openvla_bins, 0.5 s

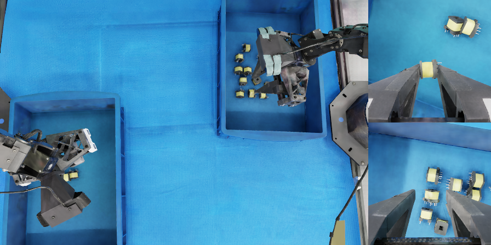R 162 -89 749, -54 28 79, -15 -96 24, 30. L -239 73 703, 6 13 99, -89 45 -1, 15. Camera 802, 4 -21 -98

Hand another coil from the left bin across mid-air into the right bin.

99 134 108 118 89 118 131 159 110 112 148 165 118 0
